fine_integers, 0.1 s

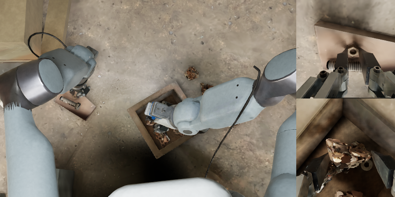R 343 -34 52, 19 28 -94, 92 -38 7, 62. L 454 246 35, -10 21 -97, -60 -79 -10, 16. Camera 107 20 1450, 21 -2 -98, -10 -99 0
34263,-3362,5157,-24659,-16680,-4765,6227,45370,24638,3493,-28169,9344,2464,1588

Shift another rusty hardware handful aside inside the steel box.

34309,-3093,5118,-23880,-17034,-4833,2154,45352,24639,3483,-28169,9353,2453,0
